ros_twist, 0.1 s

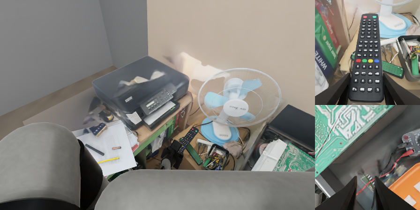R 129 -565 149, 50 4 -87, 9 -100 0, 24. L 449 -66 -2, 73 -54 -41, -59 -81 0, 43. Base. Camera 58 59 768, 68 -1 -73, 1 -100 2

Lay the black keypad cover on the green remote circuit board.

right_twist: {linear: {x: 0.016, y: 0.004, z: -0.024}, angular: {x: 0.00, y: -0.02, z: 0.03}}
right_gripper: {position: 0.024}
left_twist: {linear: {x: 0.093, y: 0.018, z: -0.092}, angular: {x: 0.11, y: -0.04, z: -0.02}}
left_gripper: {position: 0.037}
cmd_vel: {linear: {x: 0.000, y: 0.000}, angular: {z: 0.00}}
